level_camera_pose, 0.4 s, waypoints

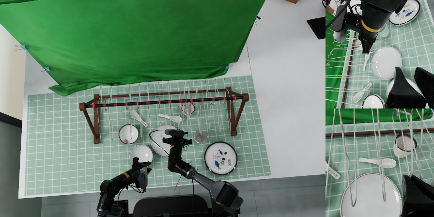R 80 1364 217, 12 68 72, 99 -10 -7, 2. L -67 1280 39, 66 63 40, 6 49 -87, 26. Camera 1524, 0 97 24, 100 0 0
R520841304512568572599490493002 L483820260566563540506549413026

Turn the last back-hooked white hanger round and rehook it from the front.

R526822277491564576599498514000
